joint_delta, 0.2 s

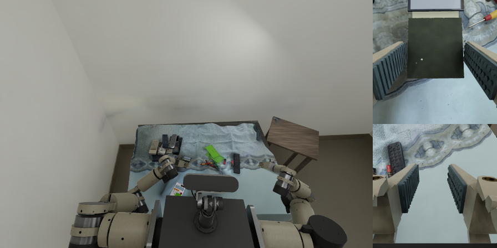R joints 166 -72 42 123 43 -129 -91, 418 -398 204, 52 -7 -85, -35 -92 -14, 30. L joints -123 -107 144 -94 1 91 -40, 481 97 68, 40 -33 -86, -34 -92 19, 56. Camera -123 67 1183, 66 2 -75, 5 -100 2

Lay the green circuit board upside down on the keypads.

R485475516494461481477499 L500496494500499499492496
